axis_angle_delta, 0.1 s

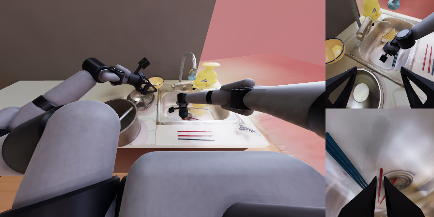R 523 -108 -121, -3 -17 -99, 99 -15 0, 15. L 501 120 184, 38 -72 -57, -88 -47 0, 89. Base. Camera 63 60 459, 69 0 -72, 0 -100 0

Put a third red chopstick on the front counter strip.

right position: 0.2 0.0 0.0; rotation: -0.72 -0.62 -0.32 0.3; gripper: 1.5
